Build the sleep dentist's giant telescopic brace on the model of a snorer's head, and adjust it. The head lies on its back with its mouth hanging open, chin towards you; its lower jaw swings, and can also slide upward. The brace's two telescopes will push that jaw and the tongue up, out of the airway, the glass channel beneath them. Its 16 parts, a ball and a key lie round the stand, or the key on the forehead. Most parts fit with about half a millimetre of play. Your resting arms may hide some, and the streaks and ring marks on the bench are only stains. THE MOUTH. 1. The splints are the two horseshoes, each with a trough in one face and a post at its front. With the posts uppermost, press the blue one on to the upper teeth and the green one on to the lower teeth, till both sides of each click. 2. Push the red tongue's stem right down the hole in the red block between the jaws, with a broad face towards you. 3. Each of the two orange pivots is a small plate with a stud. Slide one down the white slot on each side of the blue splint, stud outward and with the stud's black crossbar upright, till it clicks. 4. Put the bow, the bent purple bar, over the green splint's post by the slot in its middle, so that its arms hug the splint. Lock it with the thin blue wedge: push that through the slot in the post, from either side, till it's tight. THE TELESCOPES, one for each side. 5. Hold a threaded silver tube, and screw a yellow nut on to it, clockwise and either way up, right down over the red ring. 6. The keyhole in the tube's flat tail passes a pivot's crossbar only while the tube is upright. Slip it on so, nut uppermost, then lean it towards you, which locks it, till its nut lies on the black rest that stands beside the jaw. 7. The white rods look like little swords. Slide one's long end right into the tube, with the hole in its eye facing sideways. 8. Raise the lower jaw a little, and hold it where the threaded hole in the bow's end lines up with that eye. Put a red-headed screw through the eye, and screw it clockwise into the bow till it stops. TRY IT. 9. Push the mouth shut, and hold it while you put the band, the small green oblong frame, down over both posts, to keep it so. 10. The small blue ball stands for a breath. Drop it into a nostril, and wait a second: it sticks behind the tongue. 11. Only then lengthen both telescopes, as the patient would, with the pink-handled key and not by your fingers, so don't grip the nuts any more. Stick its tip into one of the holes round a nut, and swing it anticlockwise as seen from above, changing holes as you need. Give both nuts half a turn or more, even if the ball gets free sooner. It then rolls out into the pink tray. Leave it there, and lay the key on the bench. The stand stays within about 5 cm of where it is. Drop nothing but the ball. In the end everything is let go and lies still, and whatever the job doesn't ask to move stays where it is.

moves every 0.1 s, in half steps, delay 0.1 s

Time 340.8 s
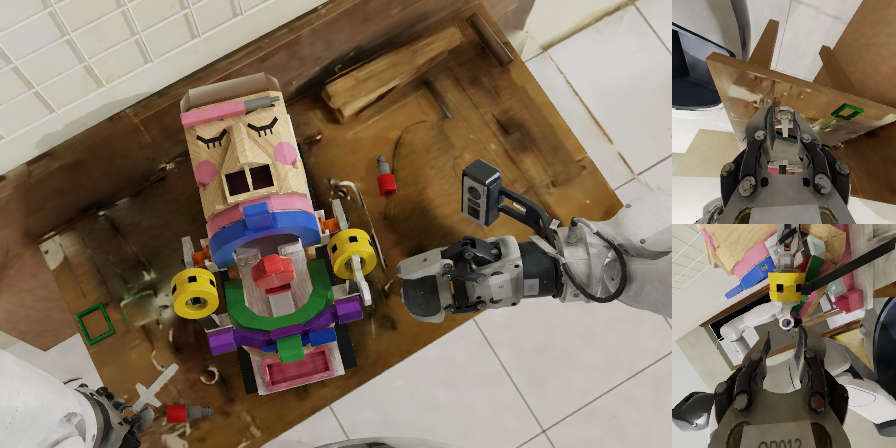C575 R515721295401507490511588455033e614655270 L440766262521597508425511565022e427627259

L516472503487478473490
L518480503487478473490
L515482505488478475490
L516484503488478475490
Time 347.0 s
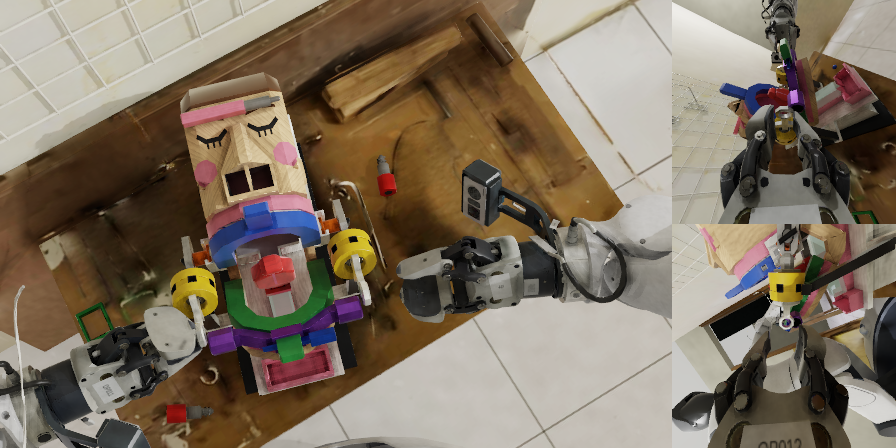C575 R515721295401507490511588455033e614655270 L467721282590508543513589456022e396648218

hold
hold
hold
L500500502500500502515
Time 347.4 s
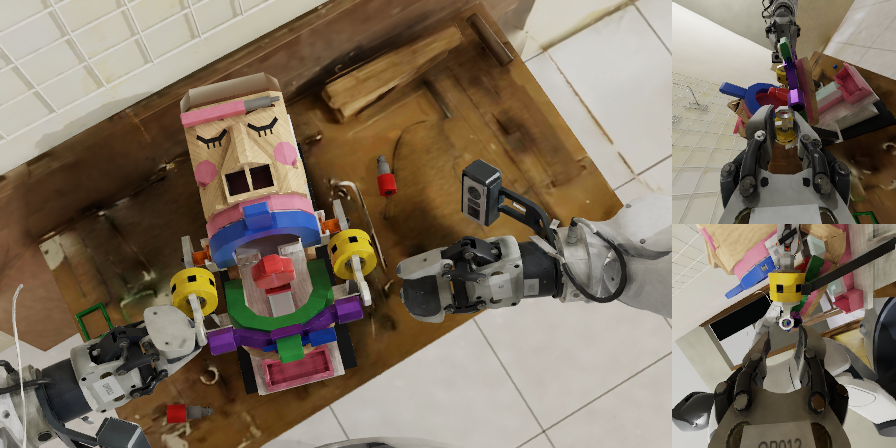C575 R515721295401507490511588455033e614655270 L467721282590508543513589456022e396649218

L500500502502500502515
L500500502502500500511
hold
hold
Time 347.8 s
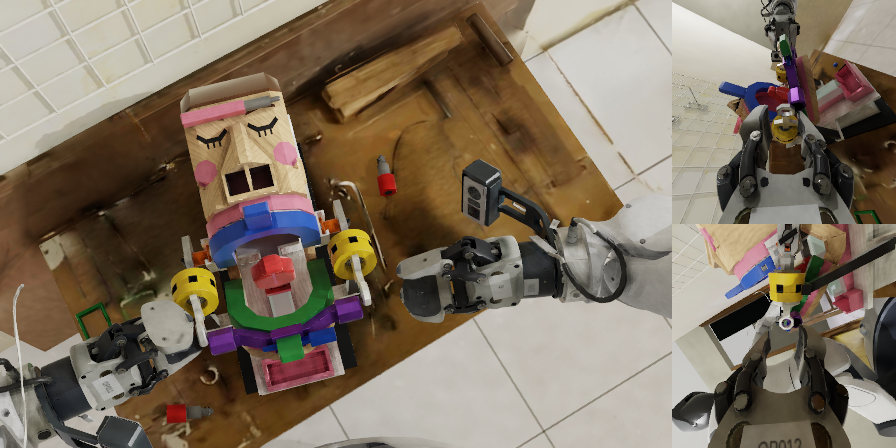C575 R515721295401507490511588455033e614655270 L467722283590509543512589456035e396649218

L504498499
L504498499
L476500485498500502500
L448500472494500501500
L448502474493498503500
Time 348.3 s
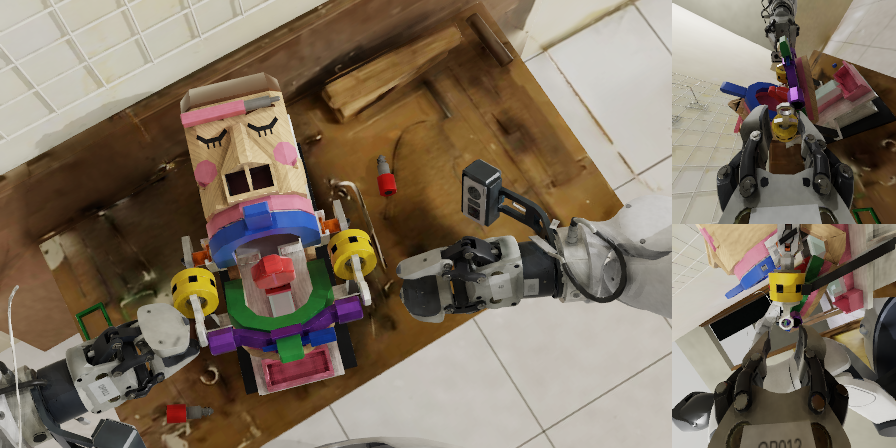C575 R515721295401507490511588455033e614655270 L465721281590509543512589456035e395648217

L469526480484494509500
L485542481471494515500
L488548479467494516500
L487544483468494517500
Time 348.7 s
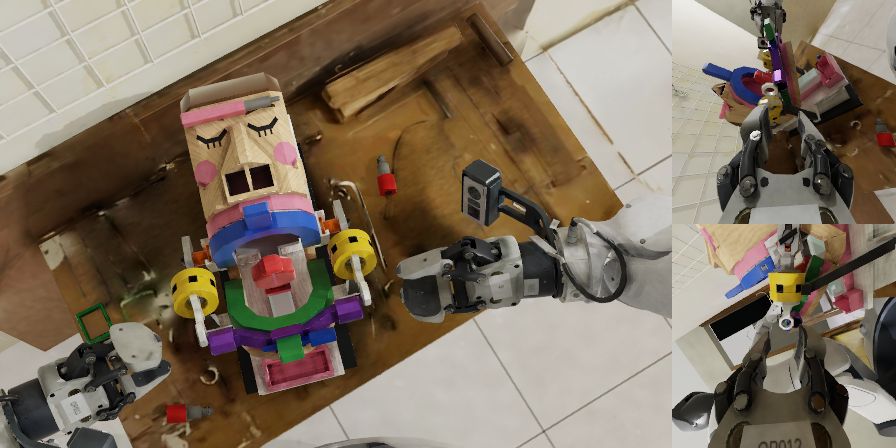C575 R515721295401507490511588455033e614655270 L458727278587522544508582443035e392645214

L489546482467494516500
L489546484467494516500
L489546484467492516500
L489546484468492519500e497494495
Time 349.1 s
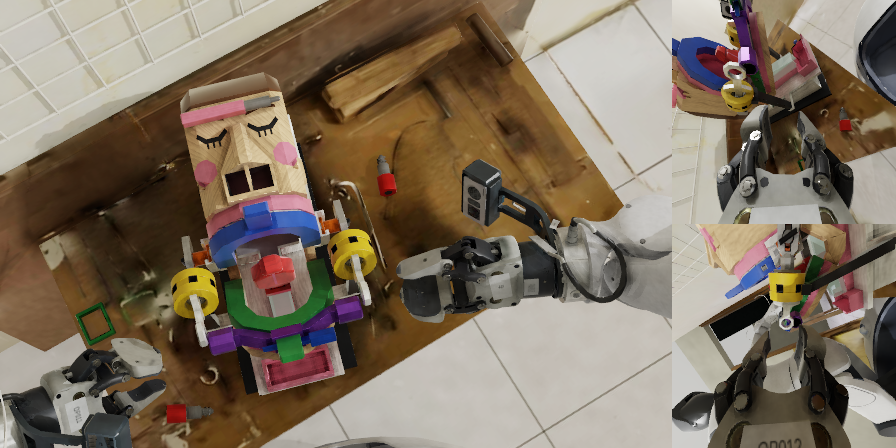C575 R515721295401507490511588455033e614655270 L456738275581543541502566425035e391642214

L489544482468494517500e498498498
L490542486469492515500
L488544486467492516500
L495544485467494516500
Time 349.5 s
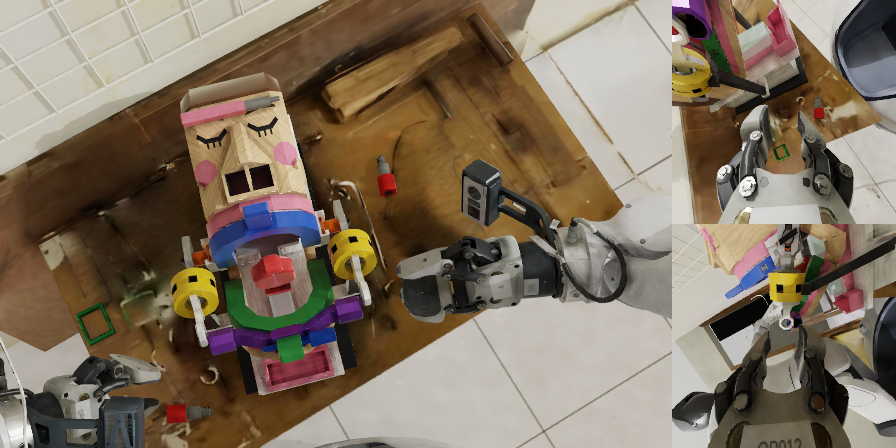C575 R515721295401507490511588455033e614655270 L453748272572562533500546411035e391641215

L493546484468494517500
L490546486468494517500
L494528491482498509500
L495524493484498509500
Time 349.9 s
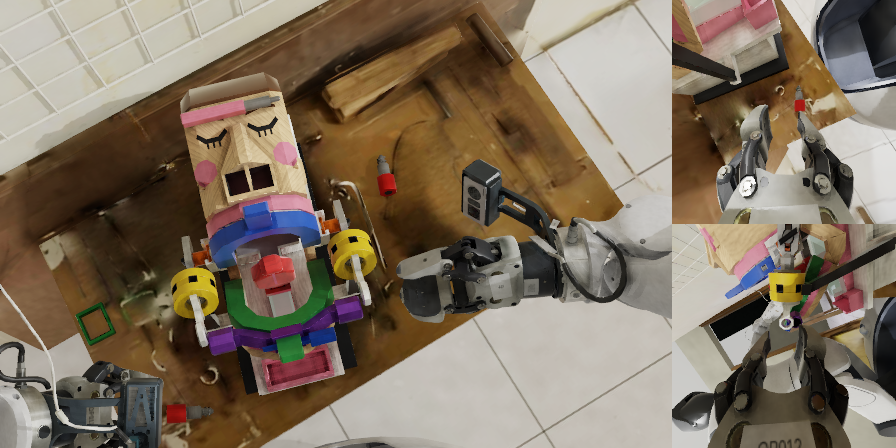C575 R515721295401507490511588455033e614655270 L451757269563575520501525403035e393643219

L492530488478496510500
L496528491480496511500
L496516497491498506500
L499512496491498504500
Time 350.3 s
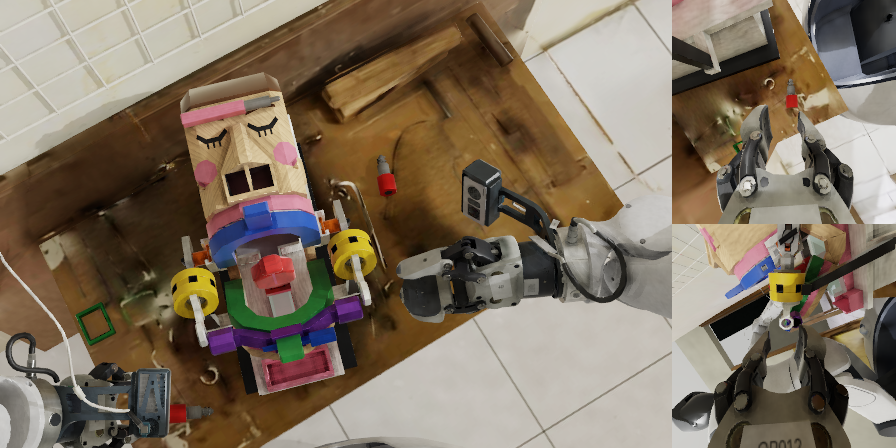C575 R515721295401507490511588455033e614655270 L450762267557581512502514401035e395644222

L495514495489498506500
L497516495489498506500
L496514497491498504500
L497514495491498504500
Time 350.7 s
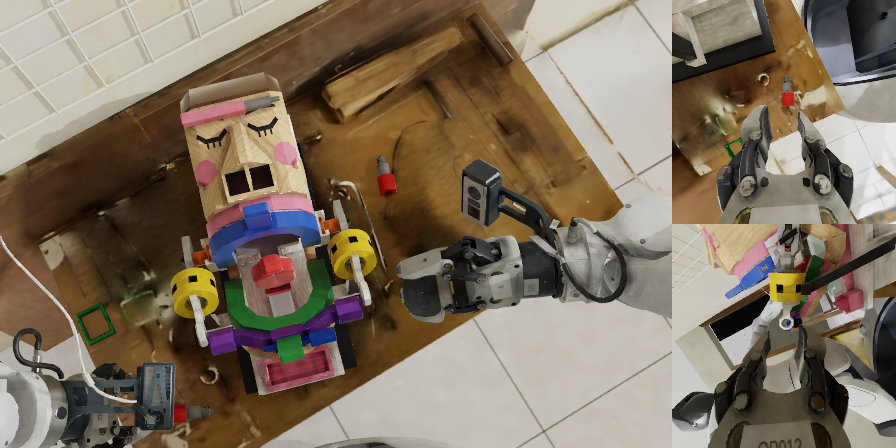C575 R515721295401507490511588455033e614655270 L449764267554584507504507400035e396645223

L497514493491498504500
L499512494491500504500
L501506496
Le501506494
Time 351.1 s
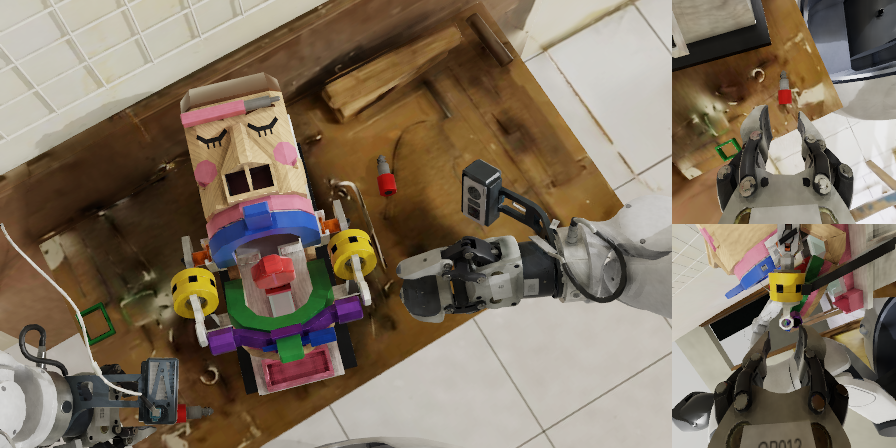C575 R515721295401507490511588455033e614655270 L448767266552586503504501400035e398647225

Le498504491
hold
hold
L496502497
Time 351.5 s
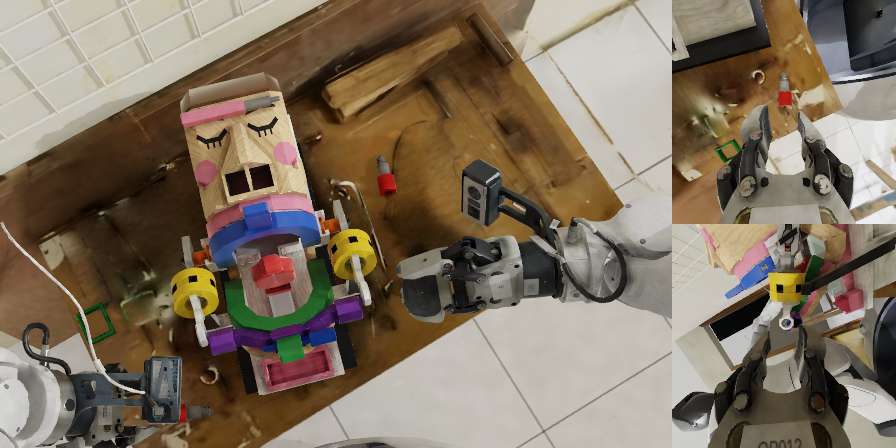C575 R515721295401507490511588455033e614655270 L449767266552586503504501400035e398647224

L496502497
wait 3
L508514499500496500500
L514528499500494500500
L521530498500494498500
